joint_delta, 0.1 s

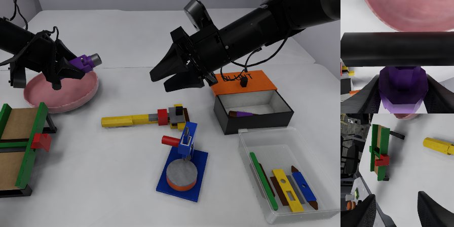R joints 17 112 -76 67 60 -44, 360 -22 185, 1 85 -53, 38 -49 -78, 44. L joints 5 126 -92 -55 49 -70, 512 194 122, 38 -60 -70, 92 35 20, 42. Camera -2 -16 427, 74 -4 -67, -5 -100 0

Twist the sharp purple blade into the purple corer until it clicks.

R500500500500500500501 L518554417575482332458
